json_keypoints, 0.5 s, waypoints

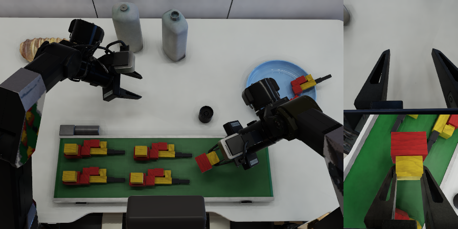R 185 -116 101, -23 68 -70, 90 41 11, 28. L 371 78 84, 1 -76 -65, -100 -1 0, 53. Camera 1 2 865, 35 -2 -94, 0 -100 2
{"right": {"points": [212.2, -197.9, 184.4, 163.5, -126.0, 98.2, 206.5, -106.4, 103.4]}, "left": {"points": [369.8, 169.4, 161.9, 334.1, 77.5, 84.3, 407.6, 78.2, 84.4]}}

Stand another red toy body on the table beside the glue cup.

{"right": {"points": [260.1, -141.3, 236.4, 247.3, -100.5, 123.8, 260.3, -86.3, 129.3]}, "left": {"points": [369.6, 169.7, 161.8, 333.7, 77.6, 84.2, 408.0, 78.5, 84.5]}}
